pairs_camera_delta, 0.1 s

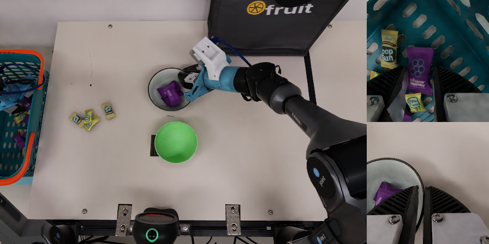R 5 -131 708, -65 -20 74, 63 -68 37, 7. L -533 -65 872, -14 16 98, 66 -72 21, 29. Camera 847, -1 -27 -96

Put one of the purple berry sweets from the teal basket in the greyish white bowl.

R: position x=+0 y=+0 z=+0 rotation rx=-0.1 ry=-0.1 rz=+0.0 grip=-7 | L: position x=+2 y=-12 z=-38 rotation rx=+0.7 ry=+0.0 rz=+0.0 grip=-29
